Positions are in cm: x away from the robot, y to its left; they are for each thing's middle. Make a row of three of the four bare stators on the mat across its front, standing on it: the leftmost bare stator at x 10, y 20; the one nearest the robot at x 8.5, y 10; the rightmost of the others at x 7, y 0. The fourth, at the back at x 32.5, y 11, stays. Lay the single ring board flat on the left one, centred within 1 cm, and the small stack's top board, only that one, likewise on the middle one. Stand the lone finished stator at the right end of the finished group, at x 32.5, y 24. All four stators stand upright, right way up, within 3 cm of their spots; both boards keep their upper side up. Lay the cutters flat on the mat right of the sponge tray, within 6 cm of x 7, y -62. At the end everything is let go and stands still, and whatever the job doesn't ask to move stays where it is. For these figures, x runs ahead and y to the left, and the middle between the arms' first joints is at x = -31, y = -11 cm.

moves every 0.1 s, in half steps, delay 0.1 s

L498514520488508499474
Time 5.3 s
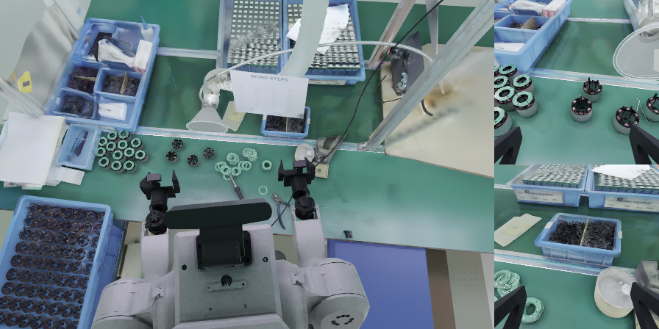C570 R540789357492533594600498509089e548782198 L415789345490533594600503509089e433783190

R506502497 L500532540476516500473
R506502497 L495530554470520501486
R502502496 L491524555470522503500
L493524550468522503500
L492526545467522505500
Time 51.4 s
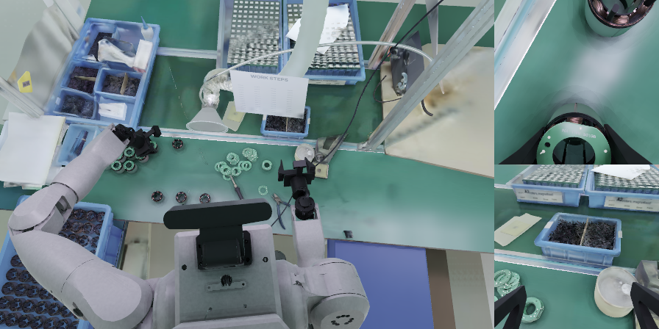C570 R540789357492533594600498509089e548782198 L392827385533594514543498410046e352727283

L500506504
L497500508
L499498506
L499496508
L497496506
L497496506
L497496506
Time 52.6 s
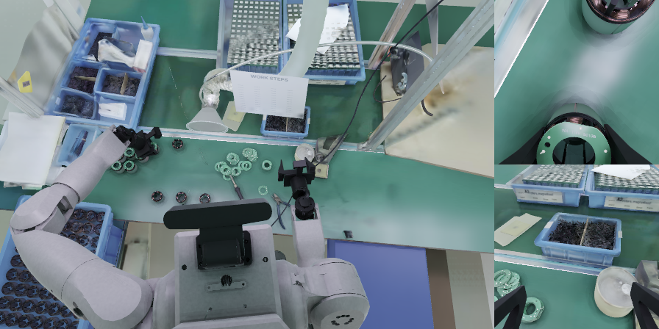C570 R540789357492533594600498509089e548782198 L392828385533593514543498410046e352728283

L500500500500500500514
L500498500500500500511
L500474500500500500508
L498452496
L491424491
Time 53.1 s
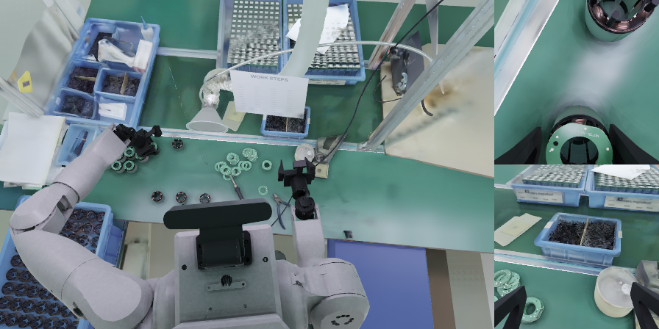C570 R540789357492533594600498509089e548782198 L395823386534593514542499409055e350726282

L467408485
L446408475
L437414468
L437428462
L439436462e467472445
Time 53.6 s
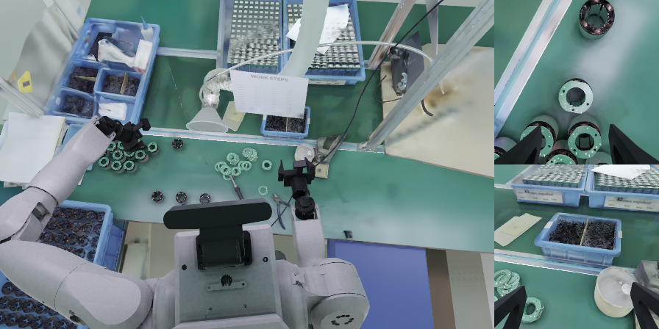C570 R540789357492533594600498509089e548782198 L387803382534593515542499409055e343717276

L462464474e481488464
L483494486
L494522481
L503520484
L503510492
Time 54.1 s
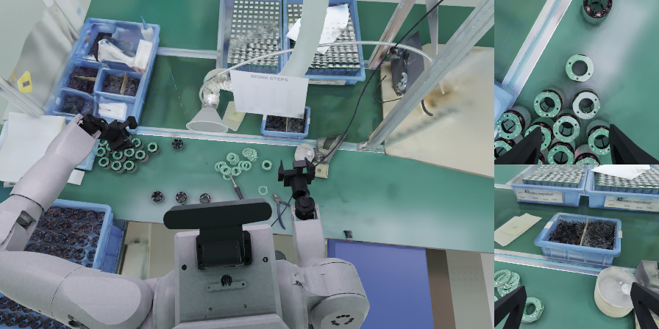C570 R540789357492533594600498509089e548782198 L379795380533593516543501410055e339713269

L501506492
L501504494
L500504496
hold
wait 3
R502512480488492499460
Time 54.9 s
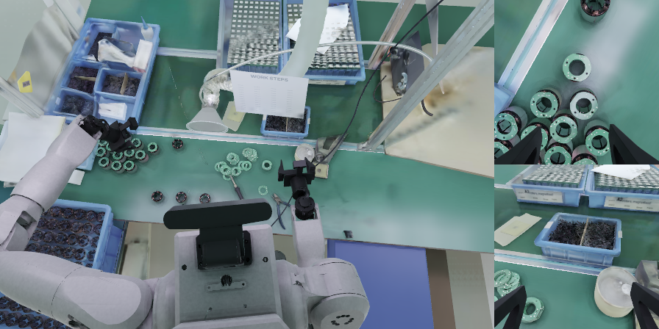C570 R540789357492533594600498509089e550782197 L380796379533593516543500410055e339713269

R504524460478482496460
R509528451472476493470
R513528451471476491491
R506522456471476489500
R504518460473476489500
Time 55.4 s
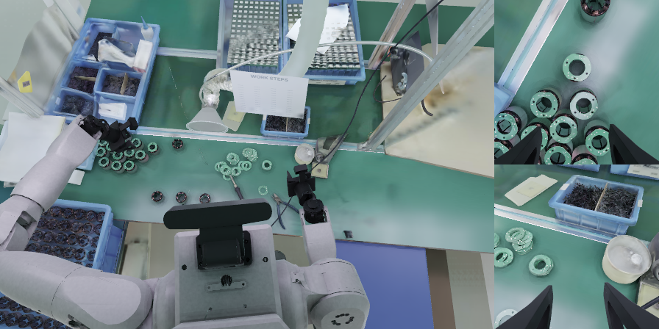C570 R541797346477555580596499528044e564778196 L380796379533593516543500410055e339713269

R505518464473476489500
R509518467473476487500
R507518465473476485500
R507516467475474486500
R507514467475474484500e711406584
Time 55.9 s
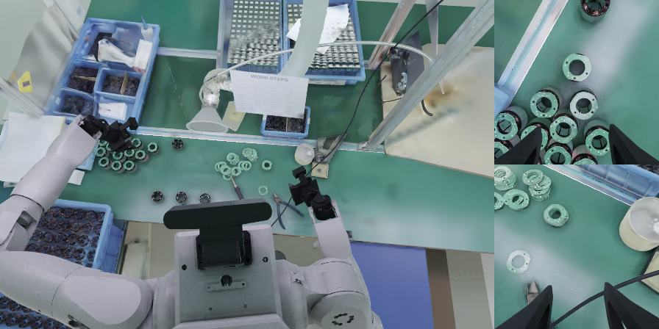C570 R542802336469575558588499547044e585773201 L380796379533593516543500410055e339713269

R505518466473474483500e754364622
R508524457468470477500e771330659
R513532445461464470500e779298698
R518542431455456466500e772274726
R525552420452450459500e762254751
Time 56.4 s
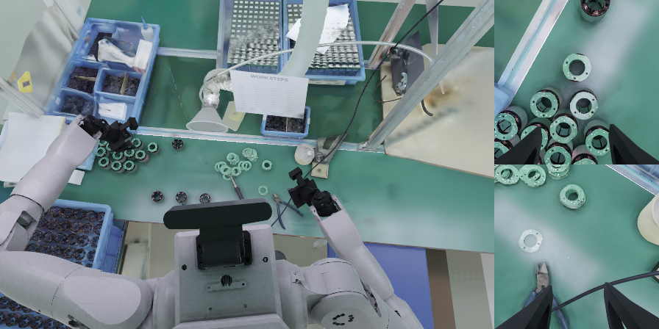C570 R539803334465580549582501557044e607763211 L380796379533593516543500410055e339713269

R534564413457440462500e748234752
R545574408461436466500e727228742
R559576409467438467500e702236723
R570582416471444469500e676254701
R577582423474450472500e650274677
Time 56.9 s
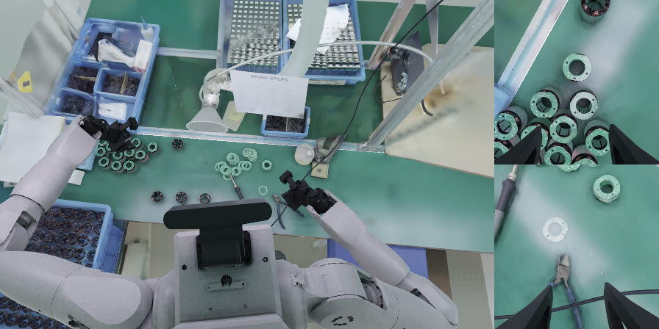C570 R533806329461584538572502570044e623752225 L380796379533593516543500410055e339713269

R583580431478456476500e627296652
R586574442482462478500e603322630
R585568454486468481500e581348606
R578558465489474485500e561378582
R566546478493480489500e543408560
